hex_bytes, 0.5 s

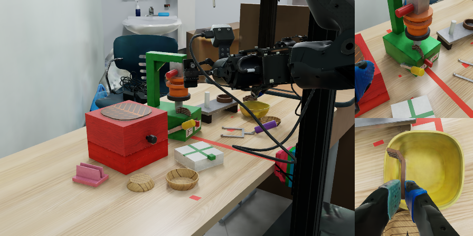R 252 390 1274, -35 84 41, 77 1 63, 2. L 71 225 929, -28 23 93, 96 2 29, 95. Camera 470, 0 34 94, 100 1 0

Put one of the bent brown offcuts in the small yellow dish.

7E789D8527B77E1847FFF800800800800800800000
